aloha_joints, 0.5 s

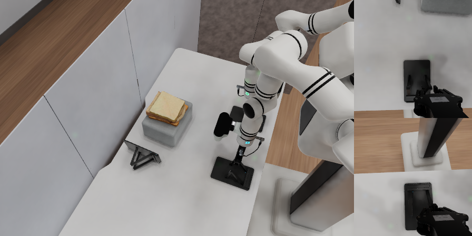R joints 48 103 -130 -90 57 95 -111, 218 -128 67, -14 1 -99, 4 100 0, 10. L joints -124 -99 38 -101 -175 3 143, 219 93 75, -1 0 -100, -2 -100 0, 30. Camera 262 628 1021, 21 -55 -81, -94 -35 0
[-2.166, -1.728, 0.669, -1.763, -3.046, 0.053, 2.494, 0.48, 0.839, 1.793, -2.271, -1.575, 0.998, 1.655, -1.942, 0.16]

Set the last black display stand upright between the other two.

[-2.190, -1.473, 0.769, -1.906, -2.844, -0.070, 2.461, 0.55, 0.954, 1.680, -2.119, -1.722, 1.169, 1.794, -2.012, 0.54]
